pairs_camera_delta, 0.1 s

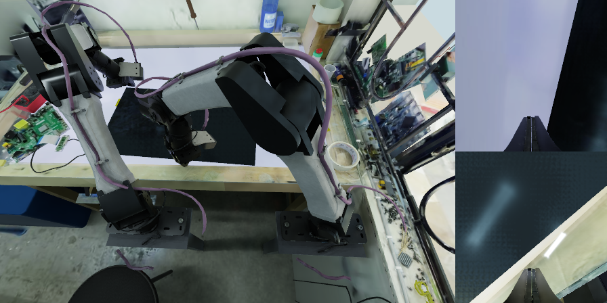R -131 35 597, -9 64 77, 58 66 -48, 0. L -377 -266 770, 22 16 96, 9 98 -18, 0. Camera 549, -2 -49 -87

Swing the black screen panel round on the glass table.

R: position x=+8 y=-14 z=+19 rotation rx=+1.5 ry=+0.1 rz=-1.1 | L: position x=-2 y=+31 z=+4 rotation rx=-6.1 ry=+2.1 rz=-0.4
